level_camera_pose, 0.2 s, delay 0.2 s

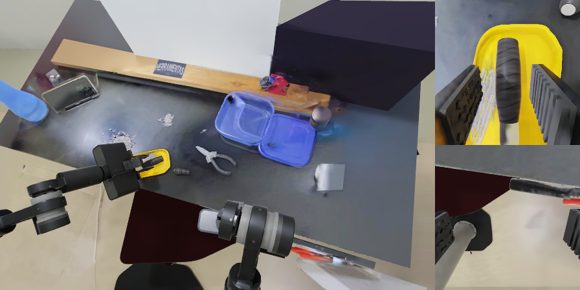R -36 669 16, -1 100 -1, 99 1 -14, 80. L -311 705 206, 43 81 40, 35 26 -90, 32. Camera 750, -12 93 34, 99 13 0
R491667254499600499599501486080 L422676301543581540535526410032

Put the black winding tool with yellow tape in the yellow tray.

R491667254499600499599501485080 L418656298543581540535526410080
